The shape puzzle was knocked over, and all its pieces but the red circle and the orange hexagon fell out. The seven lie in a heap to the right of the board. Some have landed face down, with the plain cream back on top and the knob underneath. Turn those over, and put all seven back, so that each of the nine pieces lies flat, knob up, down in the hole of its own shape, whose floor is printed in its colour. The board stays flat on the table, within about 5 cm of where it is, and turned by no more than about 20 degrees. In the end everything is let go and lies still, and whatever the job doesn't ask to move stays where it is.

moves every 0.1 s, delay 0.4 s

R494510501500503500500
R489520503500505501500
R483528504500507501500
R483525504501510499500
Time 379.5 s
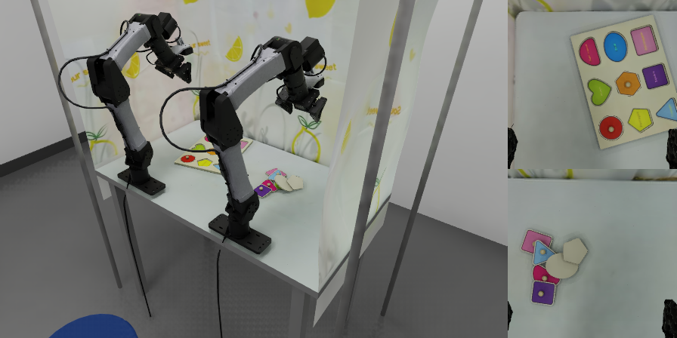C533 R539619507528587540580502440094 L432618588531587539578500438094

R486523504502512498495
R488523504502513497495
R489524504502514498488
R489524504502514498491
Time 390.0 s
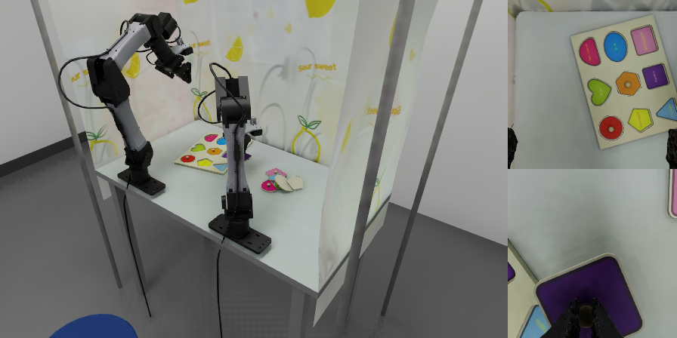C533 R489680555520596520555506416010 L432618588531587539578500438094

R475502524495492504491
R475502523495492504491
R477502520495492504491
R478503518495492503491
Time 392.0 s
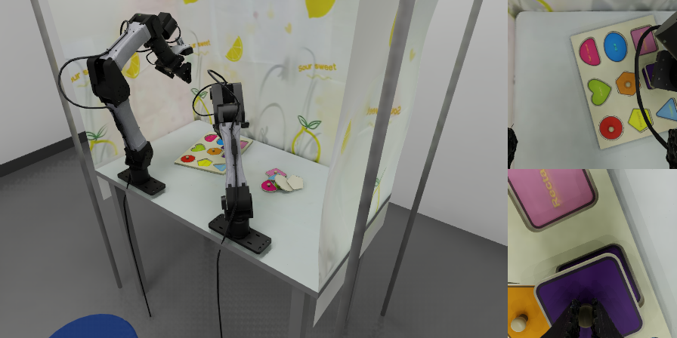C533 R475686580508598517567508426010 L432618588531587539578500438094

R492511500
R492510499
R493509499
R495506499
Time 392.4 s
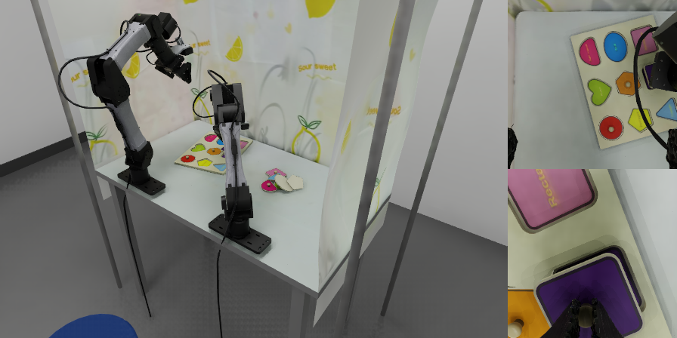C533 R475688580508598517567507426010 L432618588531587539578500438094

R497502500
hold
hold
hold
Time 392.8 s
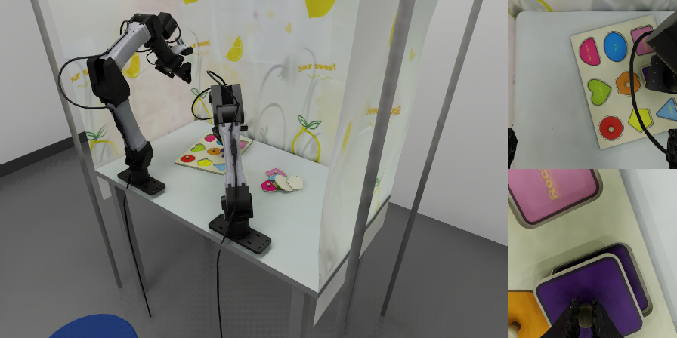C533 R474690580508598516568506427010 L432618588531587539578500438094

R500501500
R500502499
R499503499
R499503498
R499503499
R498503499
R498501499
hold
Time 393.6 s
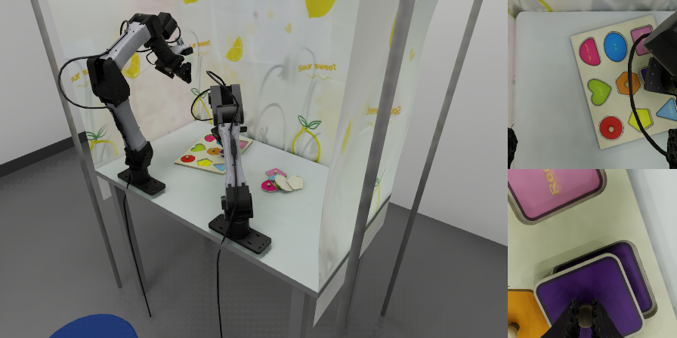C533 R473691580508598516568506427010 L432618588531587539578500438094

hold
hold
R501499500
R503500500
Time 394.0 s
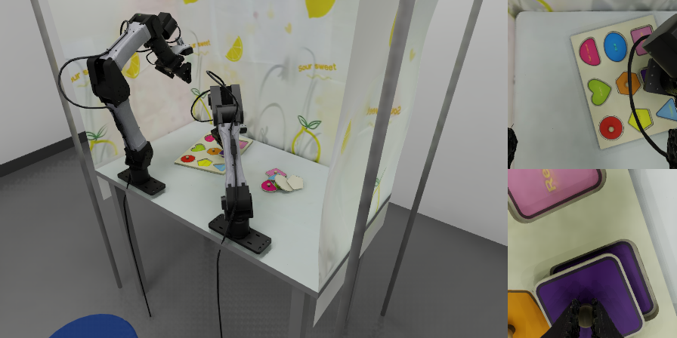C533 R473692579508598515568506427010 L432618588531587539578500438094

R505499500
R506499500
R508498501
R510498501
R510498501
R511498501
R512498501
R514497500
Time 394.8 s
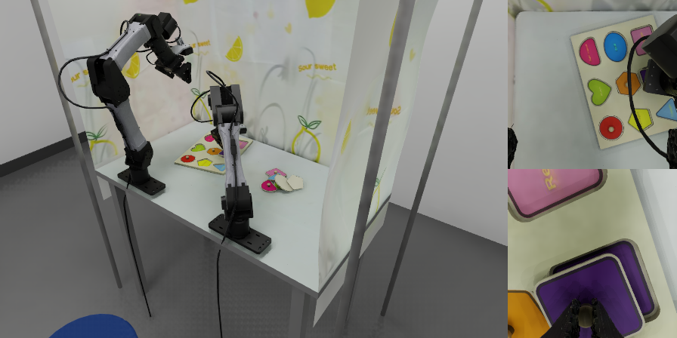C533 R473692579508598515569506427010 L432618588531587539578500438094

R514497500
R513497500
R512497499
R511497499
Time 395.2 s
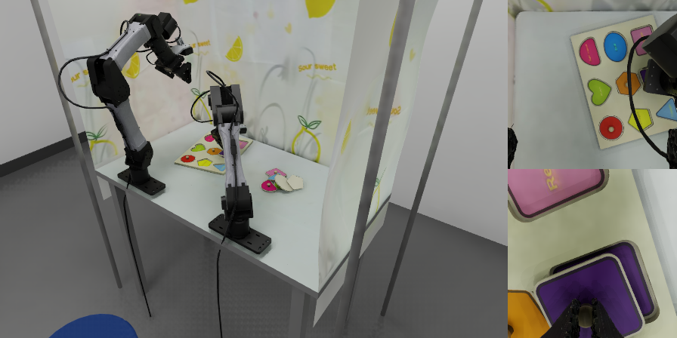C533 R473692579508598516569506428010 L432618588531587539578500438094

R511497498
R511497498
R510497498
R508497499
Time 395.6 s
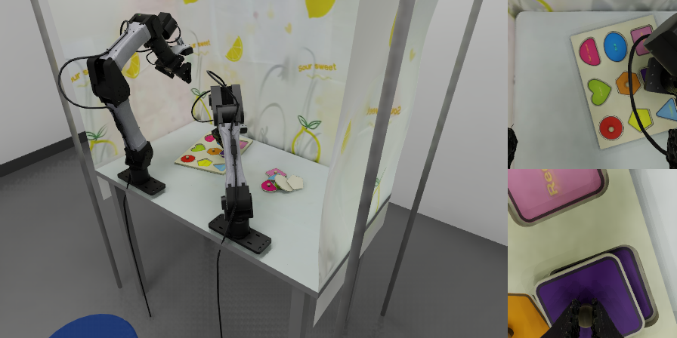C533 R474692580507598516570506428010 L432618588531587539578500438094

R504497499
R503497498
R503497498
R502497499
R501497499
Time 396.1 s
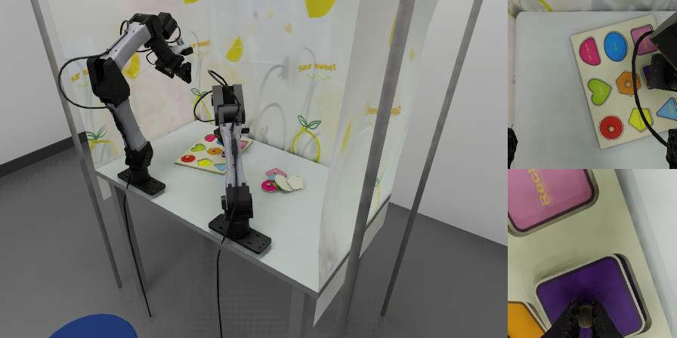C533 R476692580507598516569507428010 L432618588531587539578500438094

R500497499
R500498499
R500498499
R500498500
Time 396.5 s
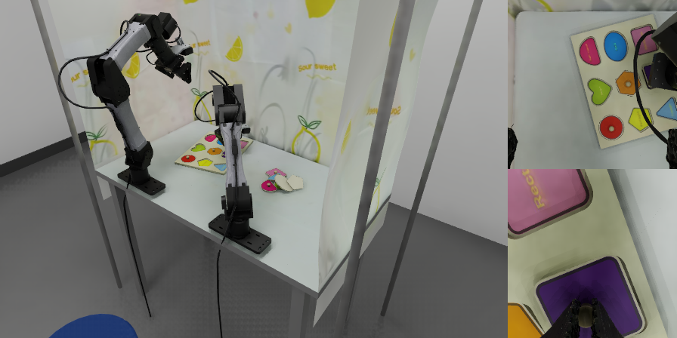C533 R476692580507598516568507427010 L432618588531587539578500438094

R500498500
R500497500
R500498500
R499498500
R499498501
R499498501
R499498501500499499514
R499498501500499499511
R499497501501499500509
R498498504
R498498504
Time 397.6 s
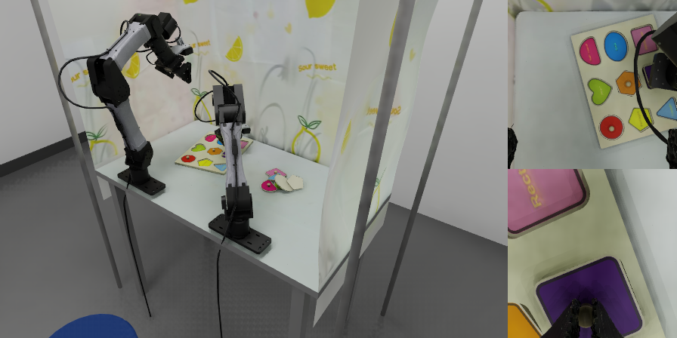C533 R477692579508598516568506427011 L432618588531587539578500438094

R497497504
R497497504502499501513
R497496504502499501513
R498486504502500501507
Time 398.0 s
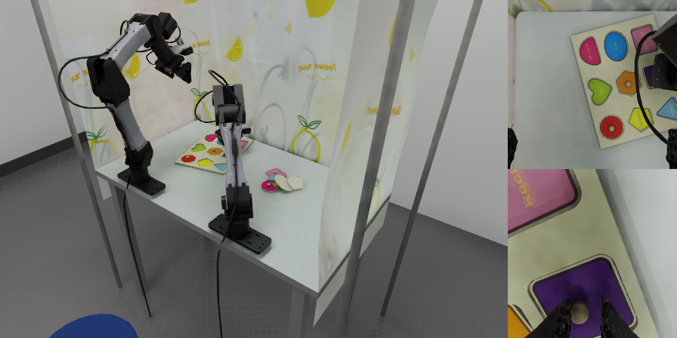C533 R478692579509599514568504427021 L432618588531587539578500438094

R498476504
R502463499502499500500
R506454492503499499500
R508460488
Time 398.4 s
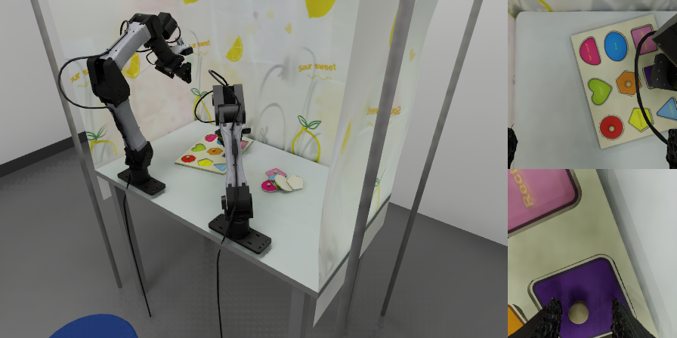C533 R478692579509599514568504427033 L432618588531587539578500438094

R513470482501499498500
R519484475499499497500
R525494468497499496500
R527494470498499496500
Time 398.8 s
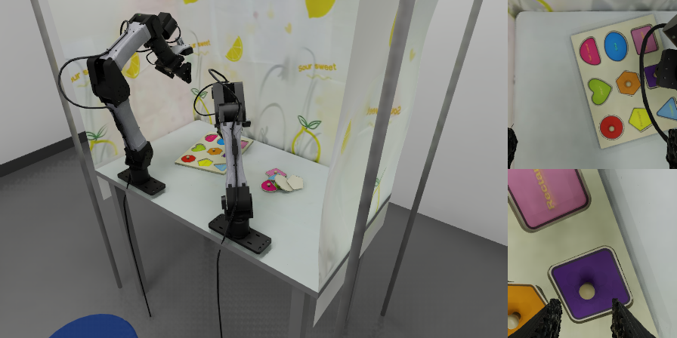C533 R477682579508598519569508428033 L432618588531587539578500438094

R526492475501499496500
R524490477502499496500
R524490479503499496507
R524490480503498496507
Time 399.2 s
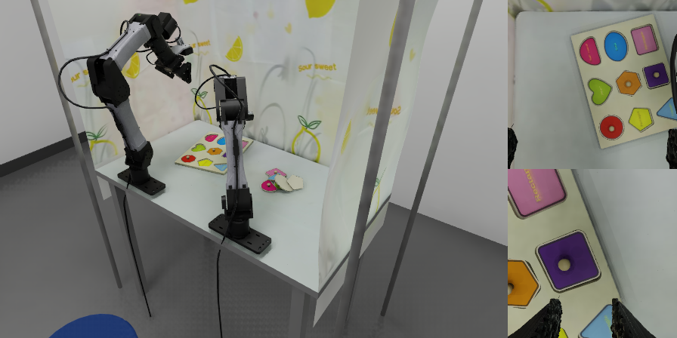C533 R482674571510598519570507429033 L432618588531587539578500438094

R524491480503498496509 L507506494500501500500
R524491480503498496505 L515512487500502500500
R524491480503498496508 L521516482500503499500
R524491480503498496505 L522513481502502498500
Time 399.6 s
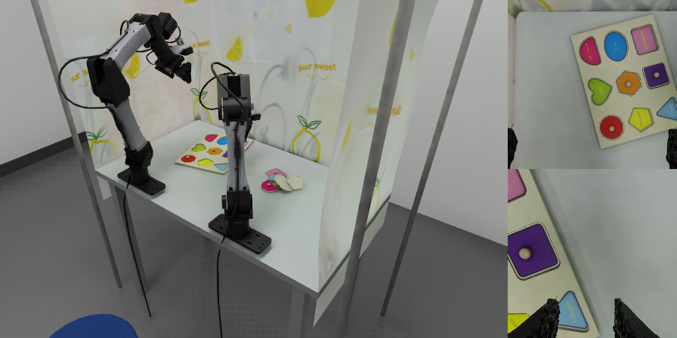C533 R489670562512597520571506430038 L432618588531587539578500438094

R524491480503498496508 L520509484504500497500
R523492480503498496506 L520509485505499497500
R523492480503498496508 L521510486504499497500
R523492479502498496505 L521510487504499497500
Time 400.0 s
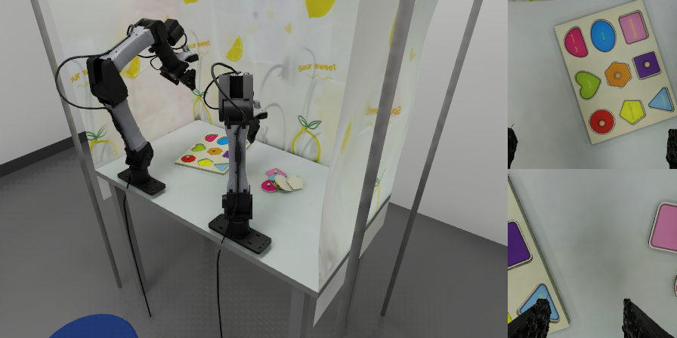C533 R496665554514596523572506431048 L437624583531589533575499434094

R523492479502498496508 L522510488504498496500
R523492479501498496506 L522510487504498496500
R523493477501498496508 L522510487504498496491
R522494476500498497505 L522509487504498496491
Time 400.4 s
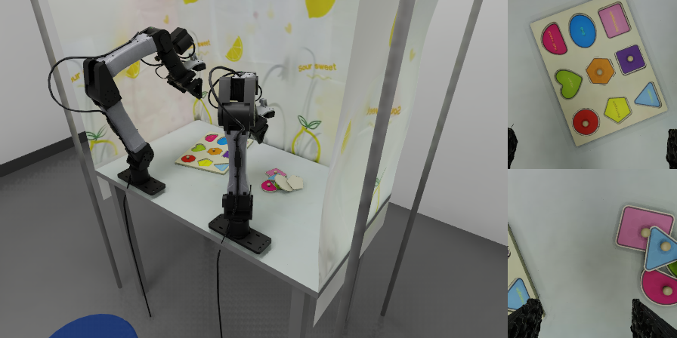C533 R503660546516595526573506432058 L444630576532589531571499430094

R521495474499497497508 L522510487504498496490
R520495474499497498506 L522510487504499496495
R518496473498496498508 L522510488504499495492
R517497472498496499506 L523510488504499495495
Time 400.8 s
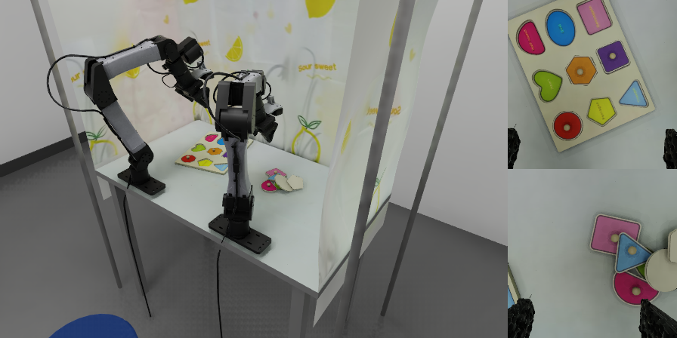C533 R510655539520593530573506432068 L452636569533589530569499427088

R516497473498496500508 L524511488503498495492
R515497474498495500506 L525512487503499496494
R514497475498495501508 L526514488503498497492
R513498475499495501505 L526516487502499497495
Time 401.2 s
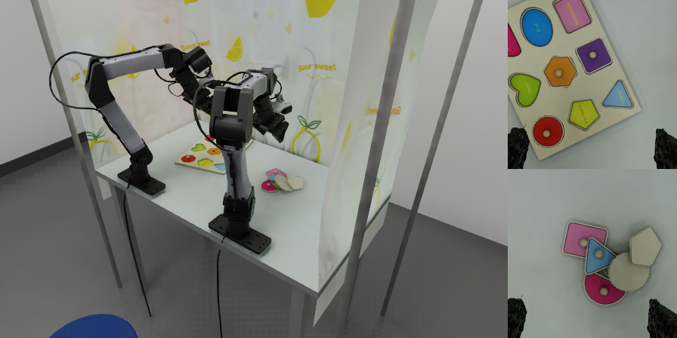C533 R518649531525591533574505432078 L459641563535589529566499425078

R513498476499495501507 L526517487502499497492
R513497477499494501505 L526516487502499497494
R513496478499494501500 L527516487502499497492
R514495479500493501500 L527516486502499497494
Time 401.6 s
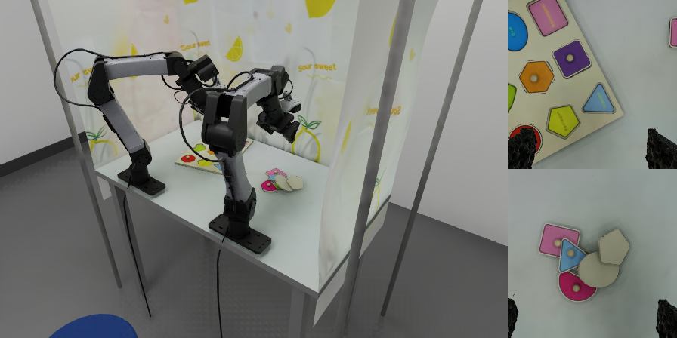C533 R526645522528590534574502433088 L466646557537588529563499422068

R514492480501493501500 L526517486502499497492
R514489482502493501500 L526516486502500497495
R514486484503493500500 L526517486502500497492
R515483485504492499500 L527517486502500497494
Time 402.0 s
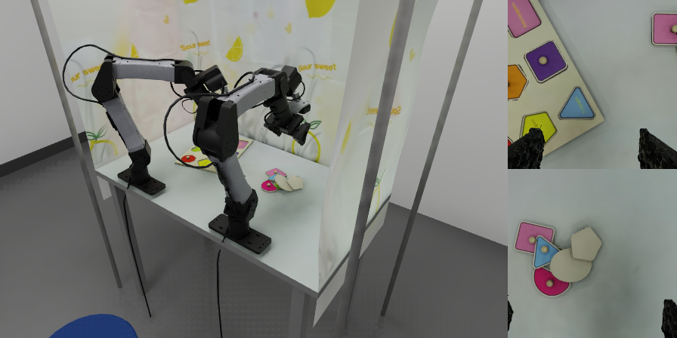C533 R532642512531589534574500433094 L473652550538588528560499420059

R515482485505492499500 L527517485502500497493
R516482485505492499500 L527517485502500498500
R516482486505492499500 L526517484502500497500
R516483487505491499500 L527516484502500497500
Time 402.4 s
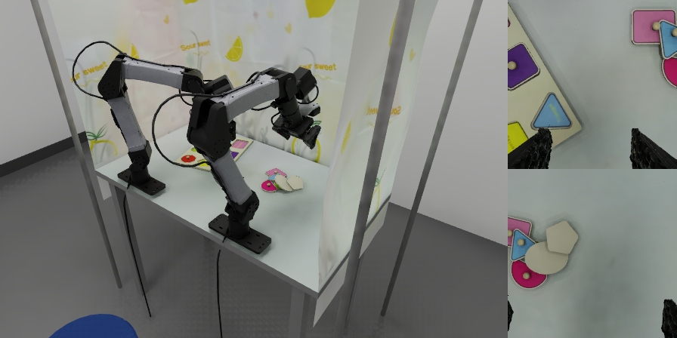C533 R539639503531589533574499433094 L480657544540588526558498418049

R517485488504491500500 L528514484502500496500
R518487488504491500500 L529514484502500496500
R519488489505491500500 L530512484502500496500
R518488488505492500500 L532509484502501495500
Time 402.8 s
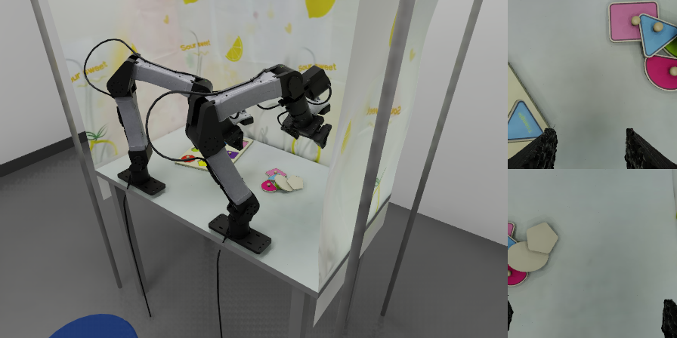C533 R545634494534587535575498434094 L487664538540588525555499416044

R512492497505492501500 L535506483502501494500
R507496505505492502500 L535506483502501494500
R502500510505493503500 L527501489502500494500
R503500510504495502500 L524501490501499494500
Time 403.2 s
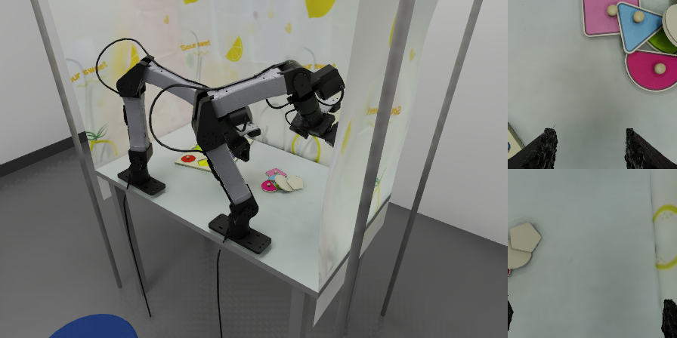C533 R551629486536586537576496435094 L493672532539589523552500414044

R504500509504497502500 L523500492501499495500
R505499509504497502500 L525502490501500495500
R504499507504498502500 L520501492502500496500
R502499505503499501500 L517500493502499496500
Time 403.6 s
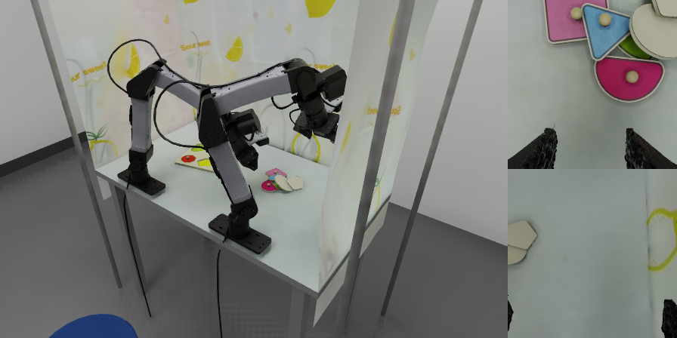C533 R552628484535586538578496438094 L500676526541589522549499413044

R500499503 L517498494502499496500
L517498495502499496500
L516498495502499496500
L515499495502499496500
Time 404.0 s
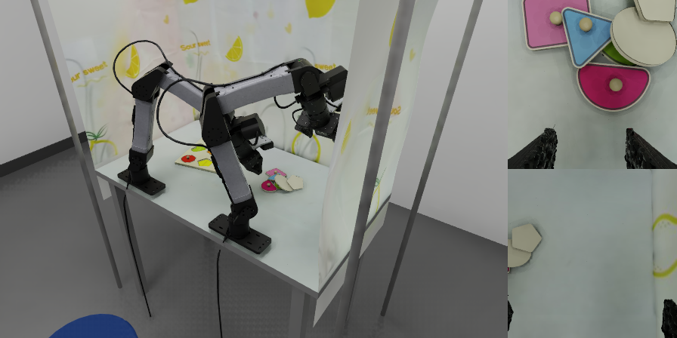C533 R553628486532585541580499440094 L504679524542588521548499412044

L515499495501499496500
L515499496501499496500
L513497497501499497500
L512496498501499497500
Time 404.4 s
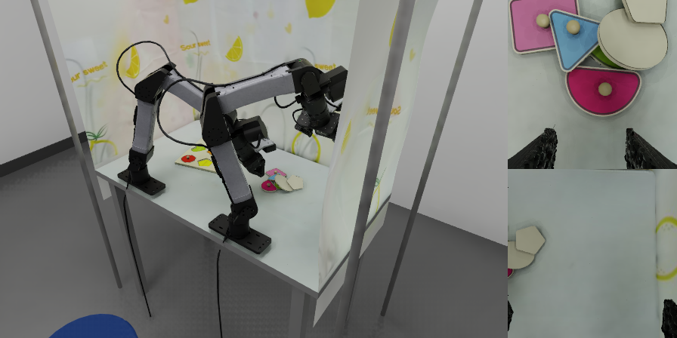C533 R553628486532585543580500440094 L506680522542588521547499412044

L510495498501499497500
L508496498502499497500
L508496498502499497500
L508496499502499497500
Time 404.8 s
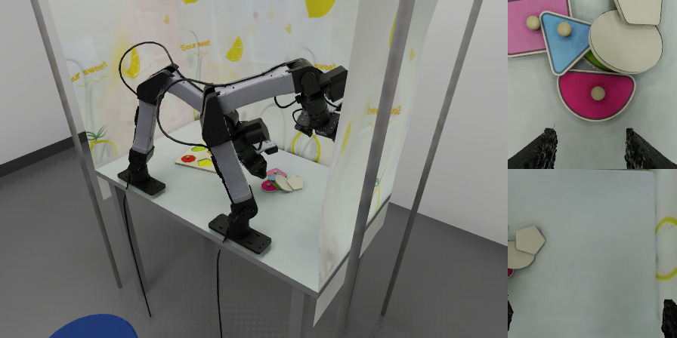C533 R553628486532585543580500440094 L508681521543588521546498411044

L507496500501498498500
L505497501
L503499501
hold
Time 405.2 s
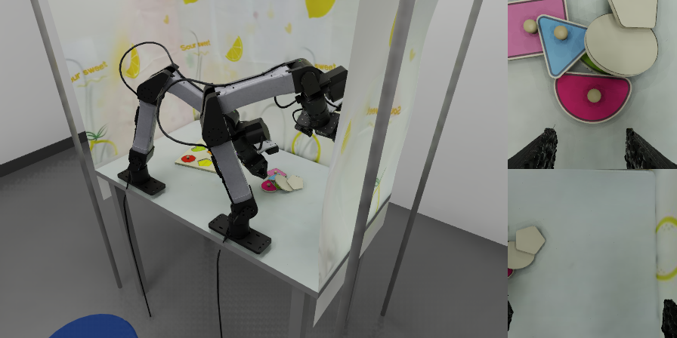C533 R553628486532585543580500440094 L509681520544587521546498411044

hold
hold
hold
hold
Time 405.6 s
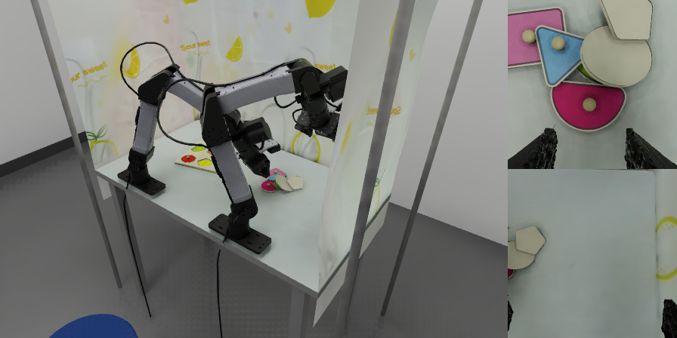C533 R553628486532585543580500440094 L511680521545586523548498412044

L503505502500503500500
L506509504500504501500
L509514506500506501500
L510516506499508502500
L512515508499509501500
L513513508498509500500
L511512504498508500500
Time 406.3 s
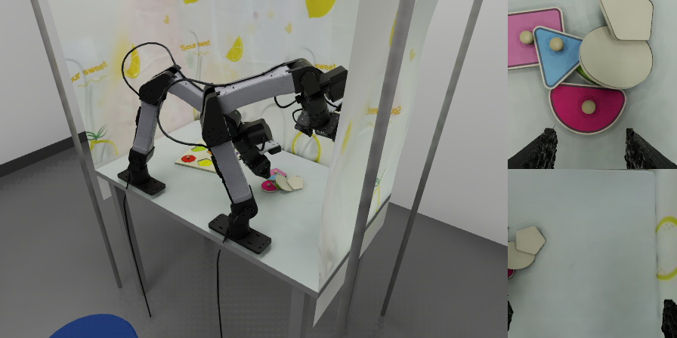C533 R553628486532585543580500440094 L511682521545586523547499412044

L508510501498506499500
L506509500498505499500
L504509500498503499500
L502511501498503500500
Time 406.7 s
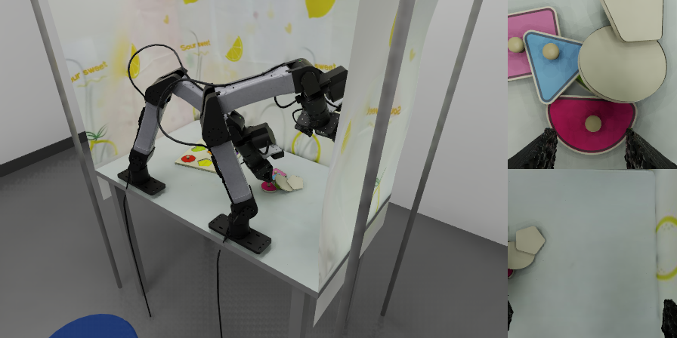C533 R553628486532585543580500440094 L514687523544587521542500409044

L499513501498503501500
L498514502498502502500
L497515502498502502500
L496516502498502502500
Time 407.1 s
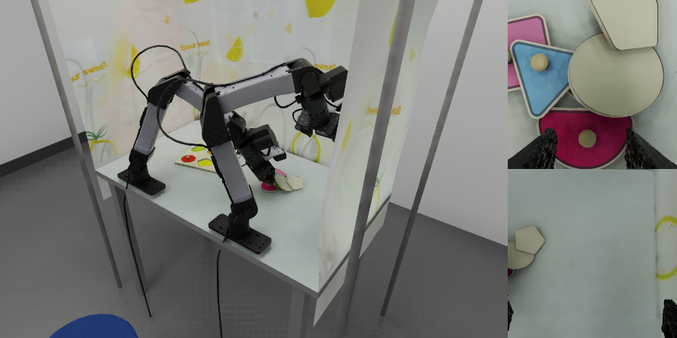C533 R553628486532585542580500440094 L516689523546586520540499408044

L495515502498502502500
L494513503498502502500
L493513503498502503500
L492513503498502503500
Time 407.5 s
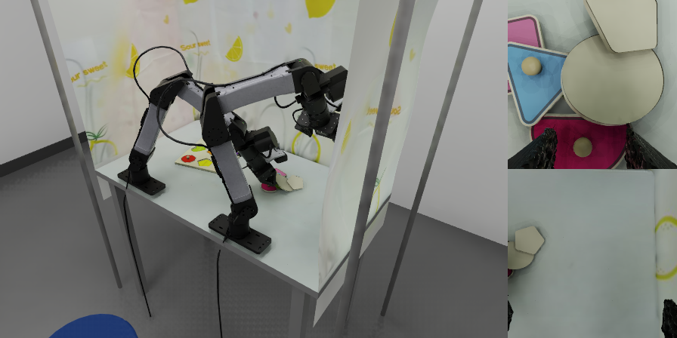C533 R553628486532585542580500440094 L517690523547586519540499408044

L491512503499502504500
L491512503499502504500
L491512503499502504500
L492510503499502503500
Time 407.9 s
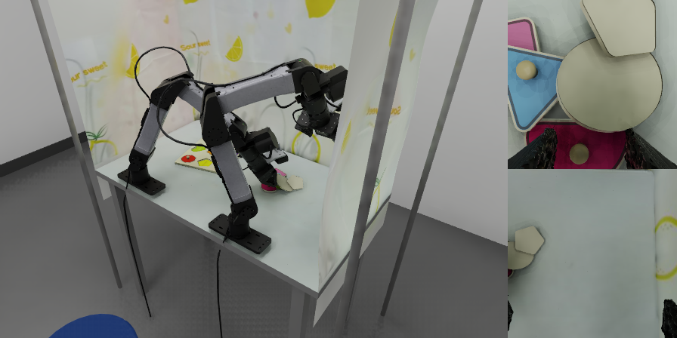C533 R553628486532585542580500440094 L518691522548586519540498408044

L495507501
L499502500
hold
hold
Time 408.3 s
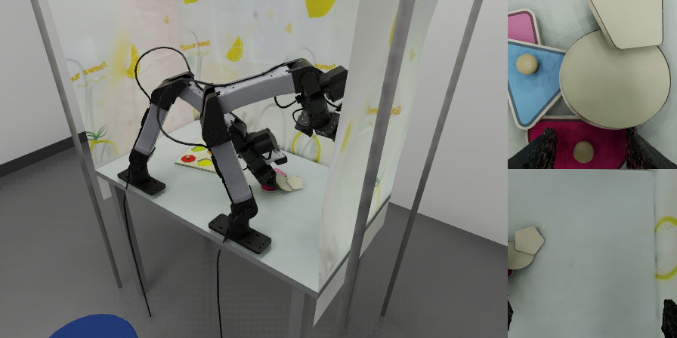C533 R553628486532585542580500440094 L517693523546587519539499408044

hold
hold
hold
L499490500
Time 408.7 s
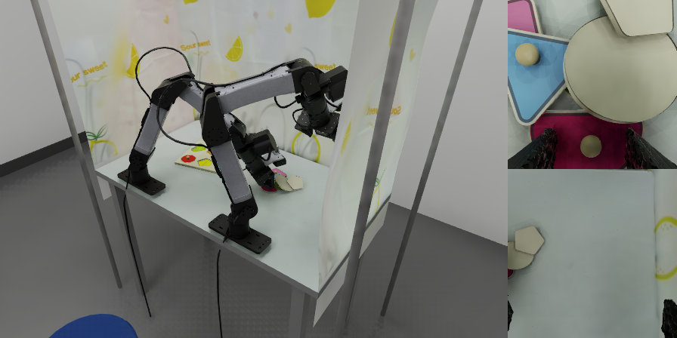C533 R553627486532585542580500440094 L516694523545587517538499407044

L498481499
L494468497
L489455495
L488448492
L489445491500499496500
L493457491500499497500
L494471494
L496479497
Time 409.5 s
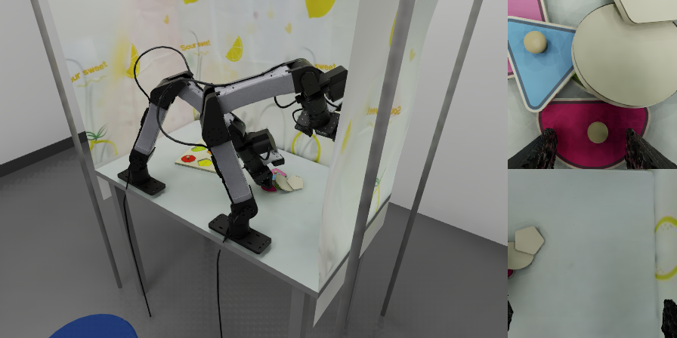C533 R553627486532585542580500440094 L513692523543589518538500407044

L497480499
L499479499500498498500
L500479498500498497500
L500480498500499496500
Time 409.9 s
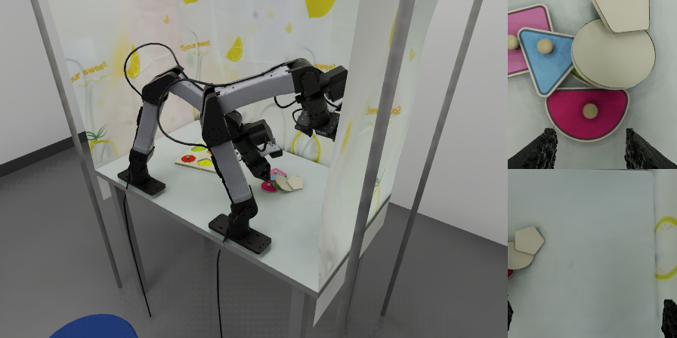C533 R553627486532585542580500440094 L512685522544588517537499407044

L500484499500499497500
L500491500
hold
L499503501
